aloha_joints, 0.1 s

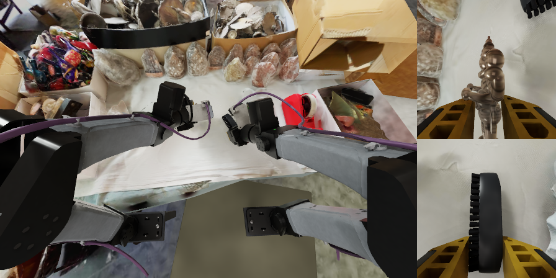R joints 15 87 31 -2 -7 -9, 305 -126 22, 48 26 -84, 45 -89 -2, 30. L joints -26 99 45 10 5 58, 377 31 55, 60 -39 -70, -79 -20 -58, 25. Camera 55 -2 568, 38 -3 -93, -4 -100 2
[-0.453, 1.736, 0.785, 0.178, 0.087, 1.010, 0.27, 0.260, 1.515, 0.547, -0.032, -0.130, -0.160, 0.32]

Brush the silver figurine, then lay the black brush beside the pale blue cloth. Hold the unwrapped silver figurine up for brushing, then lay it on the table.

[-0.458, 1.740, 0.756, 0.197, 0.055, 1.023, 0.15, 0.271, 1.542, 0.537, 0.020, -0.108, -0.152, 0.25]
